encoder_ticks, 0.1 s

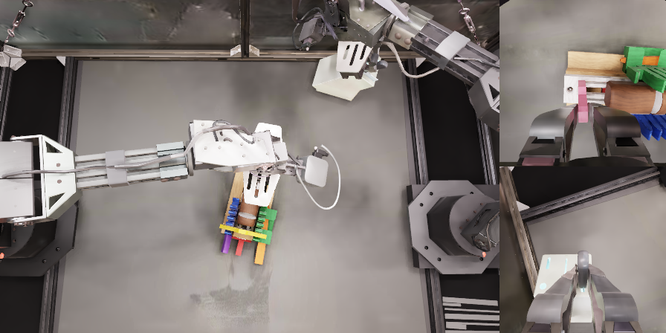R joints -47 26 -13 -16 102 -25, 320 -264 155, -13 -47 -87, -95 32 -3, 10. L joints 10 34 -21 2 75 17, 110 -28 105, 1 -2 -100, -99 17 -1, 9. Camera -3 0 769, 18 -2 -98, 0 -100 2
1514,2343,1899,1866,3212,1763,10,2165,2438,1806,2075,2902,2242,9

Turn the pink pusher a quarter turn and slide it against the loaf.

1514,2343,1899,1866,3212,1763,0,2144,2430,1837,2071,2887,2263,0
